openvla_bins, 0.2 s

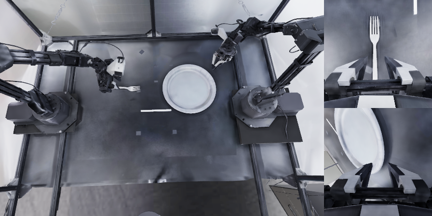R 257 -202 920, -46 65 60, 59 -28 76, 35. L -207 -114 896, 35 32 88, -7 95 -32, 38. Camera 870, 0 -31 -95

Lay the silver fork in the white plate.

128 128 128 128 128 128 146 126 128 131 128 128 128 165
